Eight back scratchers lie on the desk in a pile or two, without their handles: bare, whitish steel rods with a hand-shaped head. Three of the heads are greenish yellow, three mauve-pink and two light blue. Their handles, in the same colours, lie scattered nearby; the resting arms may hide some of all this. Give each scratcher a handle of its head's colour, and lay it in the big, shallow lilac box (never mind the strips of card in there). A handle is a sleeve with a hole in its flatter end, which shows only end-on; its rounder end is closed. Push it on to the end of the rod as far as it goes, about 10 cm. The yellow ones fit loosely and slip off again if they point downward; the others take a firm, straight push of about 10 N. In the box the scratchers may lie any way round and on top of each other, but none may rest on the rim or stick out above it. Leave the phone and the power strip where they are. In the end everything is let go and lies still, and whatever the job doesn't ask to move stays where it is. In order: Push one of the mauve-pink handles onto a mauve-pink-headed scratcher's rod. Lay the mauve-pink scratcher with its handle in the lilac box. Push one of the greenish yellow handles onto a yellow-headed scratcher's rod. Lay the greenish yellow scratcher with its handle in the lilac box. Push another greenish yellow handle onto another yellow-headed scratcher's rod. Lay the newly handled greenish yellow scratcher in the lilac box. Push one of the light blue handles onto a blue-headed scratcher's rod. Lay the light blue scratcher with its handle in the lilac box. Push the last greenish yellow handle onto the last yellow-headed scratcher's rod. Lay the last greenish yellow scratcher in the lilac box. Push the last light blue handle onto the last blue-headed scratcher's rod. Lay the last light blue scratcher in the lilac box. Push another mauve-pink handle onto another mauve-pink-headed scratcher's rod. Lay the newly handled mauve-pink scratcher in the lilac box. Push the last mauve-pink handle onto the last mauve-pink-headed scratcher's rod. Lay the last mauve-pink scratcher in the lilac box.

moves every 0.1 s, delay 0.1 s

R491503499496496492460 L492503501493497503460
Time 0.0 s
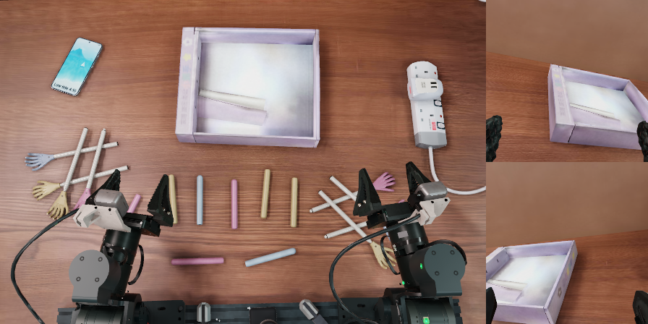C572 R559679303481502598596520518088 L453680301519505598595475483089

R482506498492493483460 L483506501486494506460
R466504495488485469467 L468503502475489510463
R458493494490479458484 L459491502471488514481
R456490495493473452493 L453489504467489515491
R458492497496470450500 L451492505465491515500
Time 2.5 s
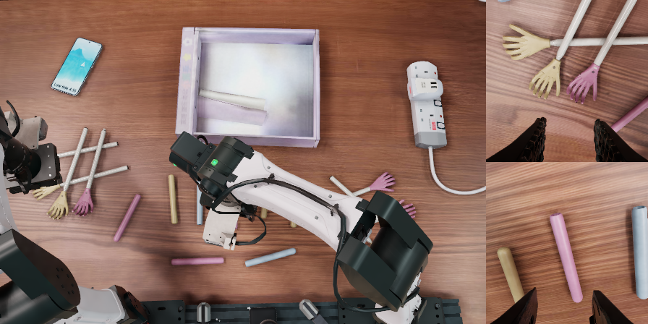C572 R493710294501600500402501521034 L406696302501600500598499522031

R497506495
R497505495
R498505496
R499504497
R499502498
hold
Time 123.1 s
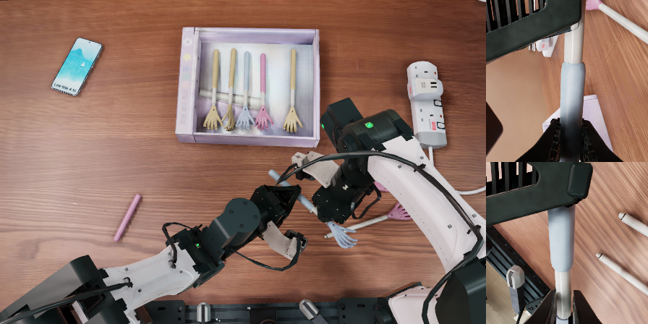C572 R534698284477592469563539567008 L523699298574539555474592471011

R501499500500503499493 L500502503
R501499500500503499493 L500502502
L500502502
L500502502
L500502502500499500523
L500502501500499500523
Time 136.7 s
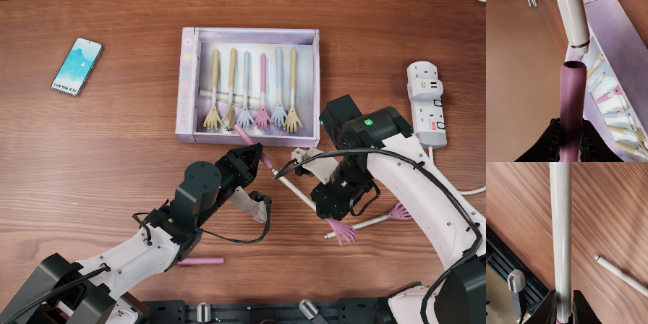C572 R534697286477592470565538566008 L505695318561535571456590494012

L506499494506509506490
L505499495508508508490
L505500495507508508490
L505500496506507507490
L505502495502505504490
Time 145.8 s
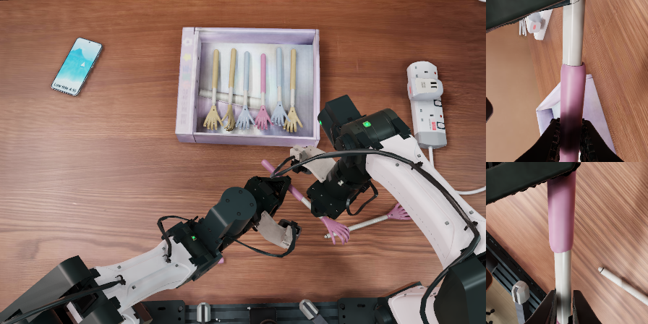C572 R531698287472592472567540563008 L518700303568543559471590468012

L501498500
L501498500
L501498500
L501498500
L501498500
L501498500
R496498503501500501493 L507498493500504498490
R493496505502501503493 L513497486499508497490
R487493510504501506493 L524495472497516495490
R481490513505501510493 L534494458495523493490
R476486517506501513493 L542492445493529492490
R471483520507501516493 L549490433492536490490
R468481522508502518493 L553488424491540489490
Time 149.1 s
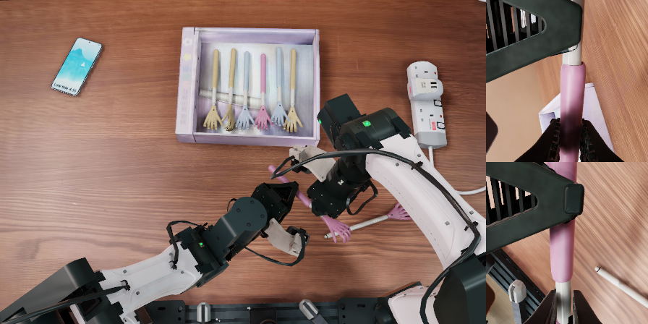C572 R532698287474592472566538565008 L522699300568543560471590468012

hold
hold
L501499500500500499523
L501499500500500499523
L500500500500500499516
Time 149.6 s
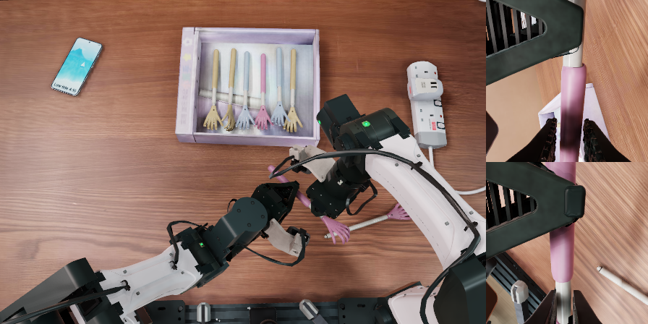C572 R531698287473592472567539563008 L522699300568543560471590468025

hold
R502501501
R502501501 L498503500
R502501501 L498502500
R502501501 L498503500
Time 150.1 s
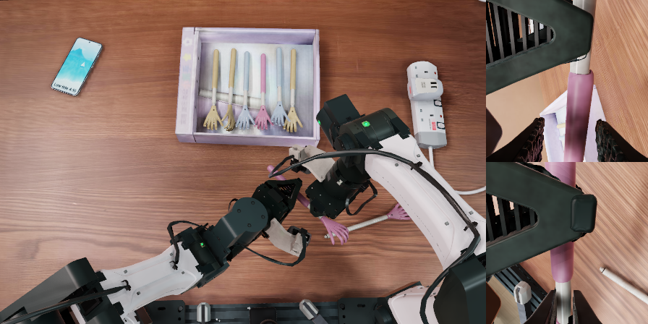C572 R531698287472592472567540562008 L522699300568542560472591468033

R499501514502503499493 L490499496
R496501527503507498493 L483496491
R491501550504514496493 L467492481493499503500
R487501568506521495493 L453491474487496506500
R487501578507526494493 L446492469474489509500
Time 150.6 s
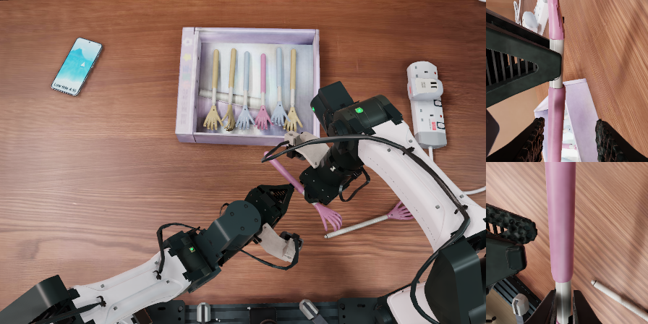C572 R528698297472593476571537560008 L516698296566549557467587463033

R489501579506529494493 L445495467463482511500
R490501579506530495493 L450490470459474511500
R490502580506531496493 L456482473460468509500
R491502580506532497493 L456486472462463512500
R491502580506532498493 L455493471462461516500
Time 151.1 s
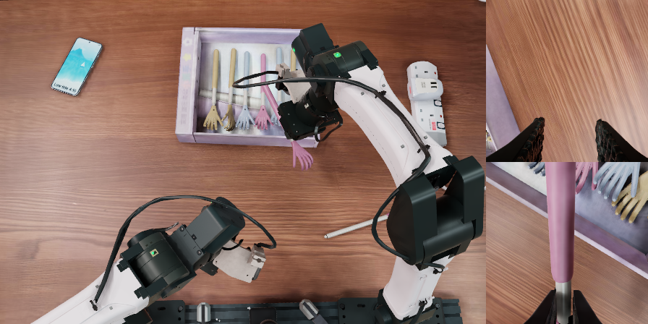C572 R519698329471595495588529538008 L489699279530590531464541416033

R492504580506533500493 L461505474468463516500
R492507580506534501493 L468513478474465516500
R498521559501527499493 L481527485485477509500
R503535538496520496493 L491536493493486503500
R508545517492513495493 L493530494496493501500
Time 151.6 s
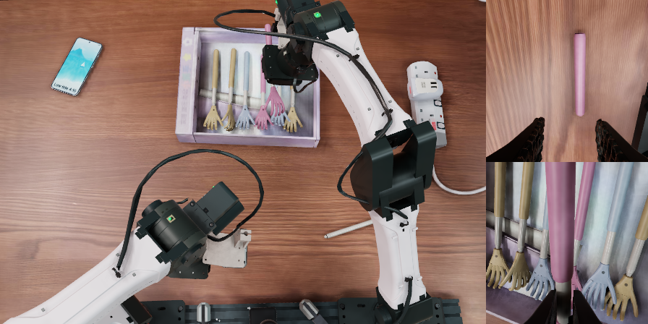C572 R512701358470595512595529509008 L476704270502600502497502400033

R510548508492509494493 L490519491495497503500
R509539507495506495493 L494508493497498502500
R508531510498504497493 L495505494
R507518510500503498493 L494505494
R507509509501503498493 L494505495
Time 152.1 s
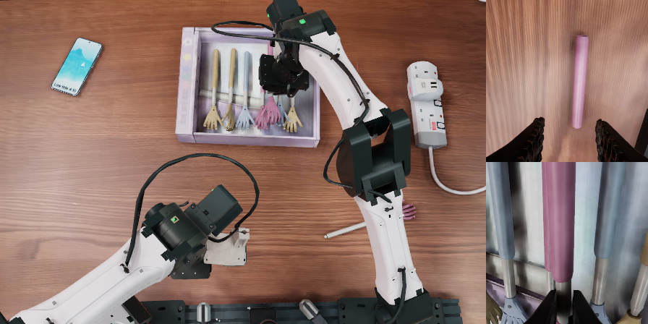C572 R512717360476597504597524500008 L475709269501600500502500400033

R507503508502503499493 L496504496
R507502508502503499493 L497502497
R508503507501503499493 L498501498
R508503505501503498493
R507503505501503498493
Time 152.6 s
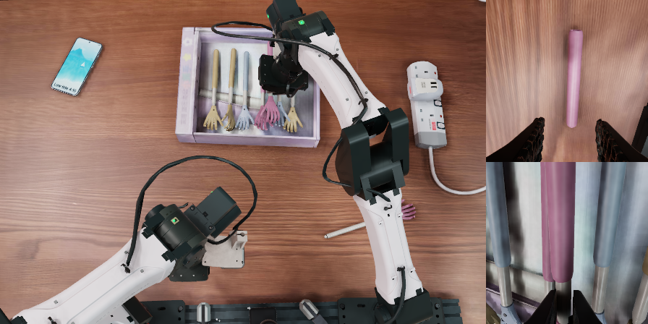C572 R512718361475597505597525499008 L474710268500600498502498400033

R505503503
R503503501
R502502500
R501502499
R500502499
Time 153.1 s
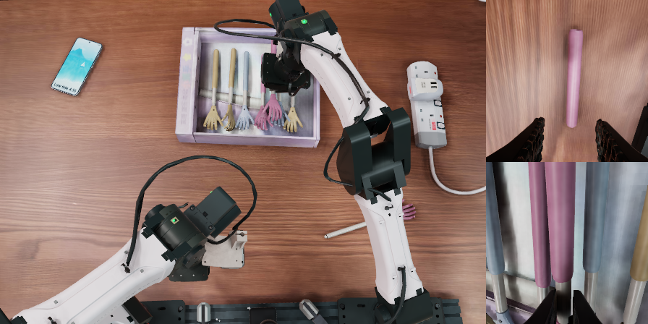C572 R514718362477597507597524497008 L474710268500600498502498400033

R500502499
R500502499
R500502499
R500502499
R500502499
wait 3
R500501499499500500517 L506510498500502500509
R500501499500500500517 L513520495500503500509
R501497499500500500512 L509530494499503502505
R502493499 L502535492498501504500
R505475490 L497531494498500504500
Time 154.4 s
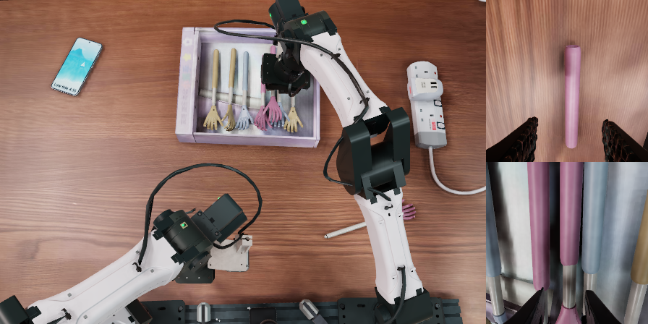C572 R514719362477597506597523497024 L476717267500600499500499400042

R508458483 L498525495498500503500
R516446471503493499500 L498520497
R522435464508486499500 L497518496499501503500
R532446455513470497500 L497512496498501503500
R540466449515457495500 L497508497499501503500
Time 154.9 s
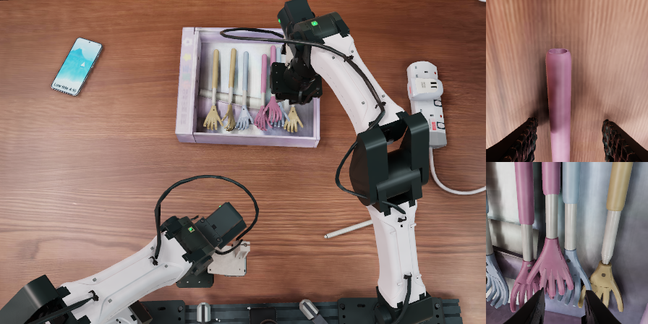C572 R520710350479598501598521503024 L474726265497600497501497400042

R546485442513448491500 L499506498
R548495440511443489500 L499506498
R548495441511440490500 L501504500500501501460
R547493443510438491500 L503502502501501500460
R547493444509437492500 L504501501500501500483
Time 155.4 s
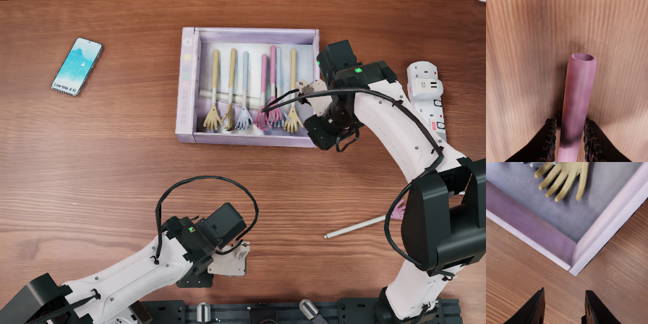C572 R539709324488599500580510560024 L474726266497600497501497400015

R546495444508436492500 L506499503501501499490
R546498443506435493500 L506499503501501499490
R546499443505435493500 L506499503501501499490
R546500443503435494500 L506481504
R546501442501434494500 L507463505502501498490
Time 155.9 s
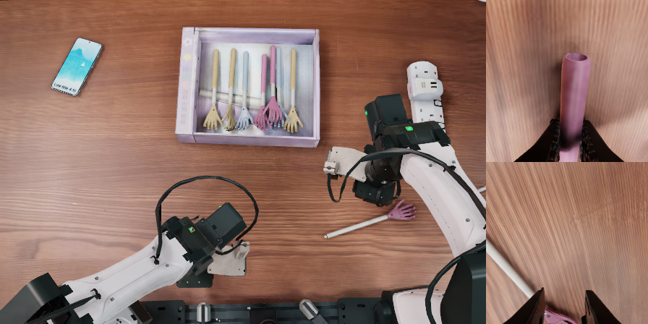C572 R559710299496600498520502598024 L474726265496600496501496400012

R529500462501451496500 L512447509504500496490
R513499481501467498500 L516441513506500493490
R503498495501481499500 L514459511505500495490
R501498496501490500500 L511478509504500496490
R500498496501494500500 L507491505
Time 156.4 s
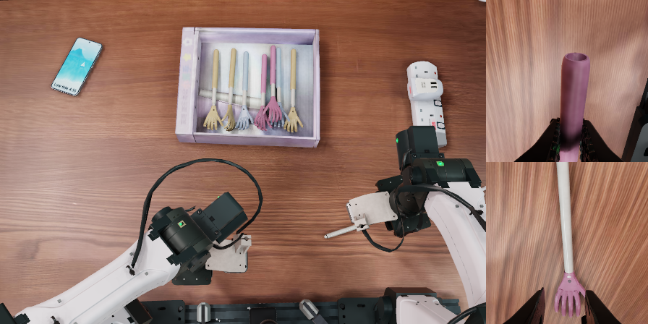C572 R569710288501600497474503597024 L475710267498600498501498400012

R500498497501497500500 L506493504
R500498498 L506493504
R500498498 L506493504
L505495503
L503497502
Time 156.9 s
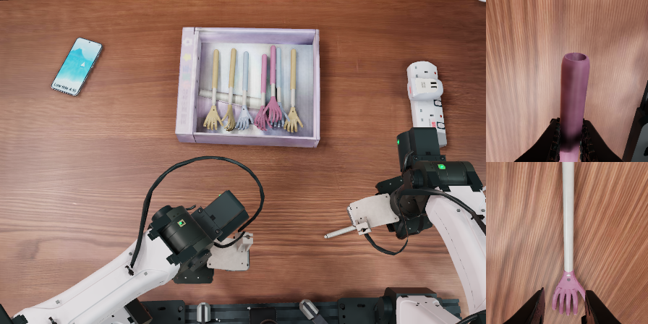C572 R569710288501600499470501596024 L476708267499600499501499400012

L501499501
hold
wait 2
R502514501500501498509 L503497511504504496490
R505528504500501497509 L506495521508508491490
R505537500498501497505 L511491538516516485490
